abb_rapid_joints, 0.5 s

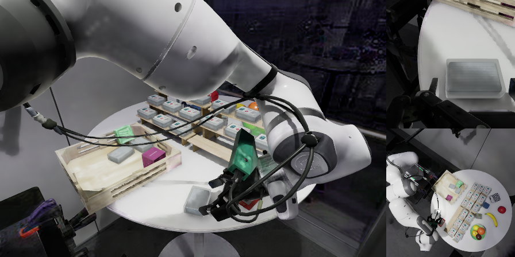R joints -40 53 7 -75 16 80 25, 487 -224 37, -38 69 -61, 88 48 -1, 83. Camera 200 -490 453, 60 64 -49, 73 -69 -1
MoveAbsJ [-40.4,53.2,7.4,-74.6,15.9,79.7,25.4], vmax, fine, tool0;
g_MoveTo 83.3;

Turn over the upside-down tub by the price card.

MoveAbsJ [-40.6,52.5,7.9,-76.1,16.6,80.7,25.1], vmax, fine, tool0;
g_MoveTo 83.8;
